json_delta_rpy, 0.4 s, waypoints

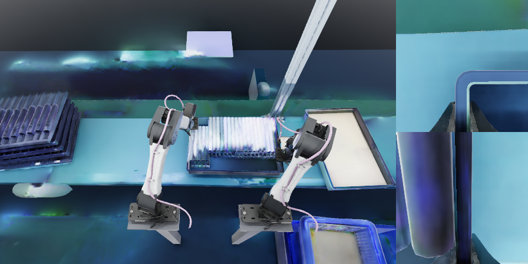R 298 -369 82, 21 6 -98, -1 -100 -6, 7. L 503 102 90, 54 -3 -84, -1 -100 3, 8. Camera -185 26 1155, 51 2 -86, 2 -100 -2

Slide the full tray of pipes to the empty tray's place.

{"right": {"position": {"x": -14.2, "y": -36.3, "z": -19.6}, "rotation": {"roll": 10.4, "pitch": 2.5, "yaw": -0.8}, "grip": 0.00}, "left": {"position": {"x": -14.2, "y": -59.5, "z": -23.7}, "rotation": {"roll": 2.8, "pitch": 1.9, "yaw": 6.1}, "grip": 0.00}}
